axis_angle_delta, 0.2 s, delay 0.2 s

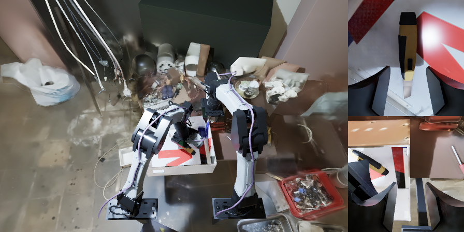R 394 -137 163, 13 1 -99, 5 -100 0, 45. L 326 -6 58, -26 -32 -91, -76 65 -1, 56. Camera -122 41 1030, 53 0 -85, -1 -100 -1

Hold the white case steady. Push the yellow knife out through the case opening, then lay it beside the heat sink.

right position: -0.2 0.0 0.0; rotation: -0.20 0.98 0.00 0.4; gripper: 4.4
left position: -0.6 -0.2 -0.1; rotation: -0.22 0.94 -0.26 1.9; gripper: 5.6
